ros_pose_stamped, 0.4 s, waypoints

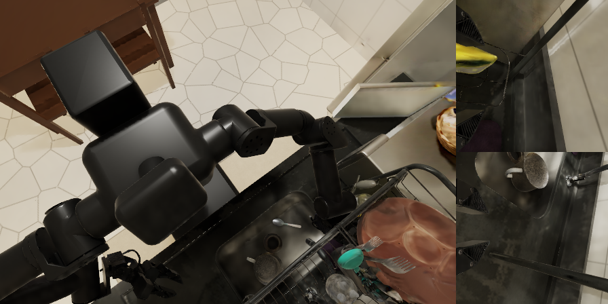R 253 -205 173, 68 32 -67, 42 -91 0, 36. L 515 505 133, 54 58 -61, 30 -81 -51, 83. Camera 198 63 1181, -25 17 -95, 57 82 0
right_pose: {position: {x: 0.2528, y: -0.2048, z: 0.1734}, orientation: {x: -0.891, y: -0.197, z: -0.399, w: 0.089}}
right_gripper: {position: 0.0363}
left_pose: {position: {x: 0.5153, y: 0.5047, z: 0.1331}, orientation: {x: -0.895, y: -0.058, z: -0.320, w: 0.306}}
left_gripper: {position: 0.0830}

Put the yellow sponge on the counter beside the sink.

right_pose: {position: {x: 0.2529, y: -0.2048, z: 0.1733}, orientation: {x: -0.891, y: -0.198, z: -0.398, w: 0.090}}
right_gripper: {position: 0.0365}
left_pose: {position: {x: 0.5215, y: 0.5508, z: 0.1071}, orientation: {x: -0.891, y: -0.062, z: -0.273, w: 0.356}}
left_gripper: {position: 0.0656}
